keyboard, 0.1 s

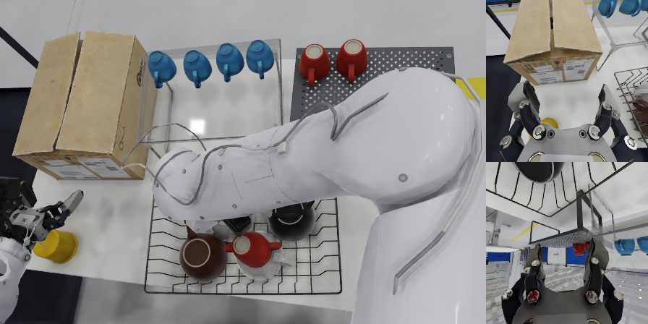R -56 698 278, 44 80 42, -68 -1 73, 74. L -512 704 256, 15 42 90, 99 0 -16, 106. Camera 887, -17 91 37, 98 18 0

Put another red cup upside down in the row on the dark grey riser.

R> a19 f5 s30 e7 l1
